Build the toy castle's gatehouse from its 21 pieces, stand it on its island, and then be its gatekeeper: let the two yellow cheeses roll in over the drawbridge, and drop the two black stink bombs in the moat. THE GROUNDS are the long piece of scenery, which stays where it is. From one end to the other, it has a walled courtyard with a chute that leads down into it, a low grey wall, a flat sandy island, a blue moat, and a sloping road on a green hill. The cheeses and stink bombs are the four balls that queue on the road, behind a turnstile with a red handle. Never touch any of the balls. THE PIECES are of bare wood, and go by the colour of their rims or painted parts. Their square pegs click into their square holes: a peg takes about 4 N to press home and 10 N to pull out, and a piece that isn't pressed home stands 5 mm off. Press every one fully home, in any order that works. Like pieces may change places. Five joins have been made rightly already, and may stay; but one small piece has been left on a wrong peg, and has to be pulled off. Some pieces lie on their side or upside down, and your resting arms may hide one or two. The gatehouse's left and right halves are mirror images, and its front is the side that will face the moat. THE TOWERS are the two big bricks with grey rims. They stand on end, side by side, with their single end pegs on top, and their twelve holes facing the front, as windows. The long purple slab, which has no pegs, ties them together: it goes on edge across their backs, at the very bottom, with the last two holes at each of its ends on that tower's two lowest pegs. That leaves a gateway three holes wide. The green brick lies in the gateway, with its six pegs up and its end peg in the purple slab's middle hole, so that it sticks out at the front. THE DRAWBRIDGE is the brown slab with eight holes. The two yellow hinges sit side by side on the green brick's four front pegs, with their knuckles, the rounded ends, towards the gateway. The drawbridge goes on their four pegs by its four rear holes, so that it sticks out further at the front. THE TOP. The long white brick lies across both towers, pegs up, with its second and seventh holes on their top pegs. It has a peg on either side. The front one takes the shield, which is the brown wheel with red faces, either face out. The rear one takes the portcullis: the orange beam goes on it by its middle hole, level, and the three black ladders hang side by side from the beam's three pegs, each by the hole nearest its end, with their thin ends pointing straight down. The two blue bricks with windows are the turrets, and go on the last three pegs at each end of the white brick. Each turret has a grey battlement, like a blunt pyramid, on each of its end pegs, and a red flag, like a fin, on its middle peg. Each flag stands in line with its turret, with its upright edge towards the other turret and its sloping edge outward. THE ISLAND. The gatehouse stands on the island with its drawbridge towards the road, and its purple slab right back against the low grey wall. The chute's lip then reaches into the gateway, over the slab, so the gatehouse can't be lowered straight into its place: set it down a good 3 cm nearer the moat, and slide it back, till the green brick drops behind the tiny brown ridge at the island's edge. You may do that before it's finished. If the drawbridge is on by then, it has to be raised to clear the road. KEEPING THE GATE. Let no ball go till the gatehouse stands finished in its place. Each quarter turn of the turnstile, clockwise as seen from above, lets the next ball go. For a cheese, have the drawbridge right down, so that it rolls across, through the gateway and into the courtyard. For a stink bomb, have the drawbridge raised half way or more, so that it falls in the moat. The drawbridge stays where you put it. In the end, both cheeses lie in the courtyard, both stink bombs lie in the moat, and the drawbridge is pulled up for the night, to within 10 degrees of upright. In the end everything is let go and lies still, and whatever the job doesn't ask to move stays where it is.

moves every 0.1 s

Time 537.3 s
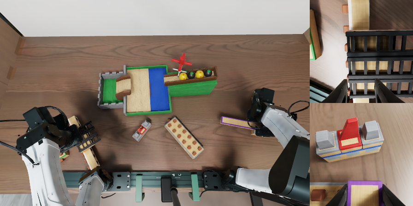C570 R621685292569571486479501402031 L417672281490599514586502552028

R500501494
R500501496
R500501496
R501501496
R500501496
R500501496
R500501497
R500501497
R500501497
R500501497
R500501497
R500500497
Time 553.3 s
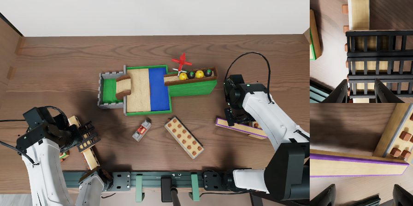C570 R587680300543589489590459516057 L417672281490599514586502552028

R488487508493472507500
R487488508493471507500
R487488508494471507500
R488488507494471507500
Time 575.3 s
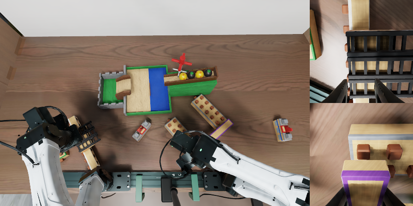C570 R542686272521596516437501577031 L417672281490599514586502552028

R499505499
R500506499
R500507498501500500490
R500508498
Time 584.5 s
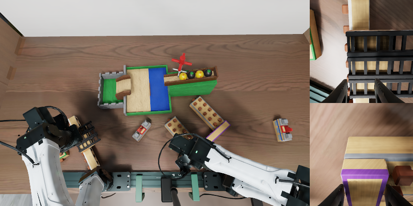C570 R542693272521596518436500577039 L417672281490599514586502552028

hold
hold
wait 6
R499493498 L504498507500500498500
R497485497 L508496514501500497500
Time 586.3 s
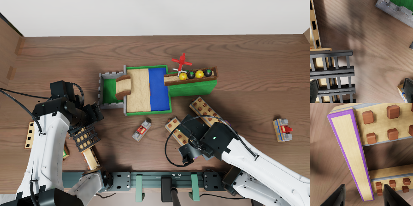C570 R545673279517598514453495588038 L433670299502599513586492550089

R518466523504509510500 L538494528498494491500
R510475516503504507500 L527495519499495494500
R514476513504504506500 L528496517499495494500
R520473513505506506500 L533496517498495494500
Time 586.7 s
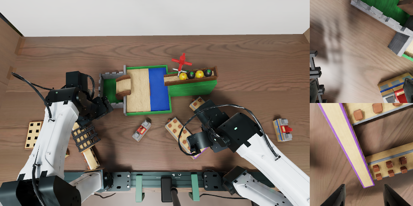C570 R551666284512598515464490593038 L443669305507599511584489552089

R526467516507508507500 L541497520497496493500
R516473513506504506500 L529497514497496495500
R518475509506503504500 L530498512497495495500
R523474506507505504500 L535498512497496495500
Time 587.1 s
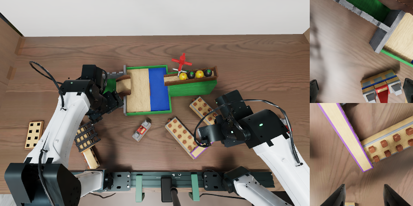C570 R559659288509598519476484596038 L453669309511599507583487554089

R530468508510508504500 L543499513496496495500
R520474506508504503500 L532499510497496496500
R520475502507504502500 L532500507496495496500
R525474499508506502500 L536500506495496496500
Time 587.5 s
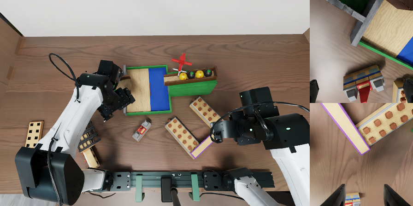C570 R568652289508596525487476596038 L464670312514599504582486555089

R531467499511508502500 L544501506495496496500
R521474499509504501500 L533501504496496496500
R519475496508503499500 L533502502496496497500
R523475492508505498500 L537502502495496497500
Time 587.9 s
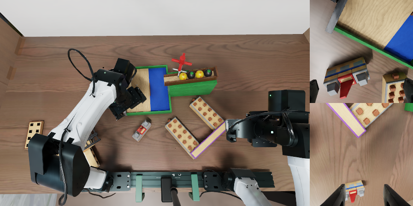C570 R577645288511594531498469595038 L475671313516599500581487557089

R529469489510508497500 L546504500494497497500
R519476492508504498500 L533502500496496497500
R514479492507502497500 L532503497495496498500
R514480490506503497500 L536504496495496498500
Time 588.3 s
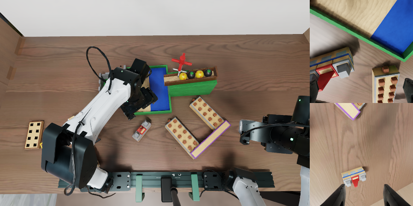C570 R585639285516591537507461592038 L486673312517598495581489558089

R517477488507505496500 L545507493494497498500
R511481492506502496500 L532505494495497498500
R507484493505500496500 L531505493495496499500
R507486492504501497500 L535506492495496499500
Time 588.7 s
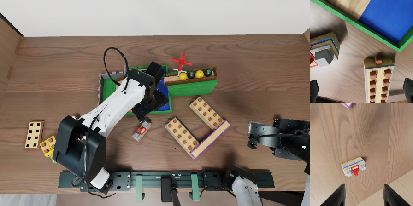C570 R589635281521589541511456589038 L496675309517598490580492559089

R509485491504502497500 L543509488494497499500
R505487494504501497500 L531507491495497499500
R501490497503499497500 L530507491496496499500
R499492499502498498500 L532508490496496499500
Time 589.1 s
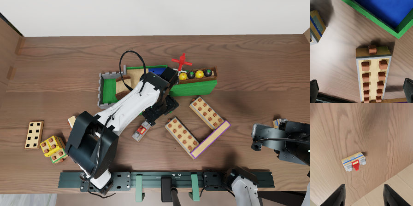C570 R591633280524587542513454588038 L506678305516598485580496560089

R500493499 L536510487496497500500
R500493499 L527508490496497500500
R500493499 L522508492497497499500
R500493499 L520508494498497499500
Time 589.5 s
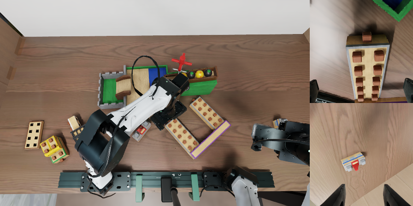C570 R591633280523587543512454588038 L513681301516597483579498562089

R500493499 L519508492498498499500
R500493499 L517508492497498500500
R500493499 L515507494498498499500
R500493499 L512505496
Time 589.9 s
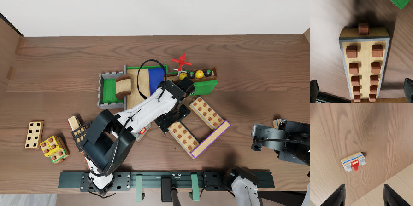C570 R591632280524587543511454588038 L517683299516597482578499562089

R500494499 L510506497
R500495499 L507508496
R500497499 L506511495
R500497499 L505513493497500501500
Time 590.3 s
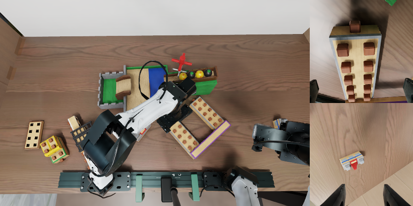C570 R591632280524587544511453588038 L519684299518597484578496563089

R500498499 L502514491496500502500
R500498499 L501512492496500502500
R500498499 L501509493497500501500
R500498499 L501508493497500501500
R500498499 L500508493497500501500
R500498499 L500508493497500501500
L500508493497500501500
L500508493497500501500
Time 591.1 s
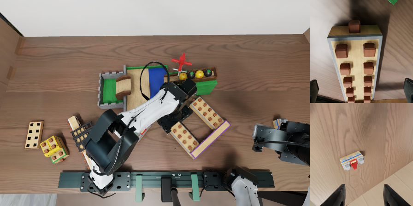C570 R591631279524587544511453588038 L519685299517597483578497563089

L500508493497500501500
L500507494497500501500
L500505496
L500503498
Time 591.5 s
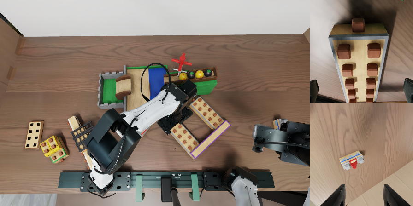C570 R591631279524587544510453587038 L519687298517597481578499563089

L500501498
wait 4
L502510497
L504518495
L503518494
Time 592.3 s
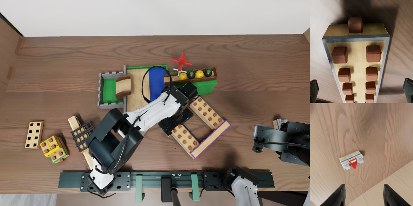C570 R591631279524586544510453587038 L521690297517597481578499563089

L501516494
L502512497
L502512497
L501511497
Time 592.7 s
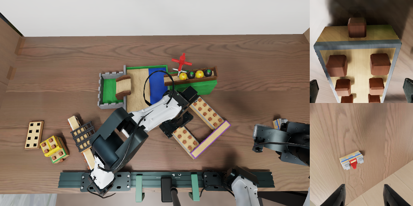C570 R591631279524586544510453587038 L521695295517597481578499563089

L501510498
L500506499
L500506499
L501507498
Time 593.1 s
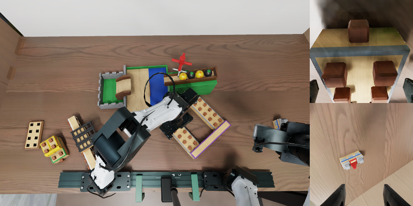C570 R591631279524586544510453587038 L522697295517597481578499563089

L501508498
L500506498
L500503499
hold
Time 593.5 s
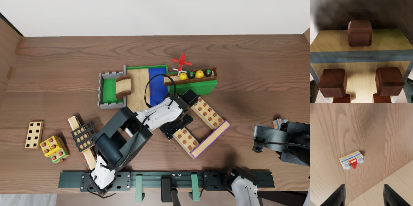C570 R591631279524586544510453587038 L522698294516597480578500563089

hold
L500501500500499500461
L500501501500499500461
L500501500500499500482
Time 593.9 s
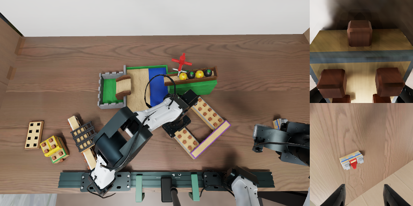C570 R591631279524586544510453587038 L522699294517597481577499563063

L500500500500500500488
L500500500500500500487
L500500500500500500487
L500491500
L500482500
L506472498498501496490
L512463494495503491490
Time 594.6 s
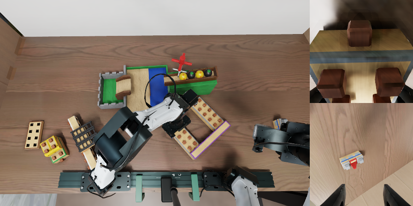C570 R591631279524586544510453587038 L521697293515597479577502563063

L520459493494508484490
L527456493494512477490
L531454496495517472490
L533452499498520469490
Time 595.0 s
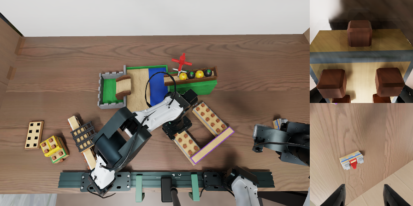C570 R591631279524586544510453587038 L523694288520593468583502556063

L534450505501522466490
L532449509503522465490
L530449511504522465490
L529450510506522465490
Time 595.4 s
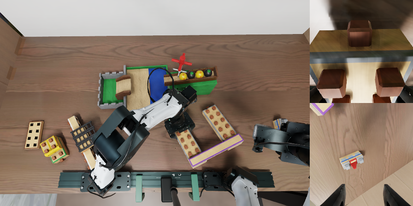C570 R591631279524586544510453587038 L527690288531587461591486540063

L528452510507522465490
L526453510507522464490
L526452511508522464490
L526452512509521463490
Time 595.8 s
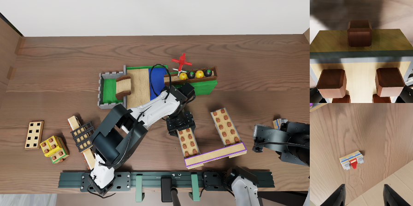C570 R591631279524586544510453587038 L529687288539581457592467521063

L525453512510521463490
L523454512511520463490
L523453514512520463490
L522453514512519463490
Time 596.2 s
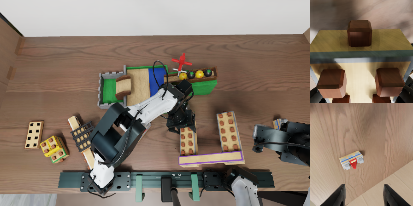C570 R591631279524586544510453587038 L531684290547575454585447502063

L522453514512519463490
L520454513512519463490
L520455513513518463490
L518457513513517464490
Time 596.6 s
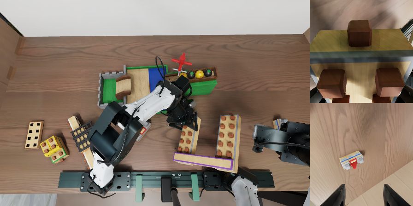C570 R591631279524586544510453587038 L533680292555569453570431481063

L517457513513516464490
L516456514514516464490
L515455514514515464490
L515455514515515465490
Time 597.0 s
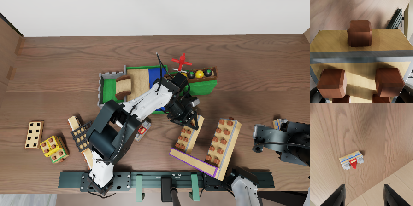C570 R591631279524586544510453587038 L534677294561562451550422463063

L514455514515514465490
L513454514515514465490
L511455514515513465490
L510455515515512465490
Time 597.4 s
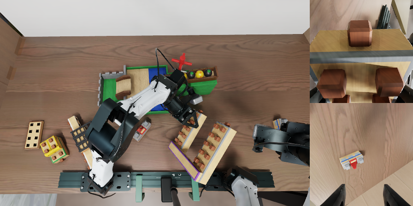C570 R591631279524586544510453587038 L535673296567556451526421445063

L509456514515512466490
L509456514516511466490
L508456514516511466490
L506456513516510467490
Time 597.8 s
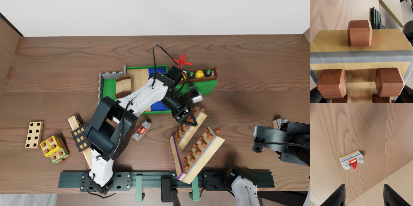C570 R591631279524586544510453587038 L536670299572549451501428430063

L505456515517509467490
L504456514517509468490
L504456514517508468490
L503457514517508468490
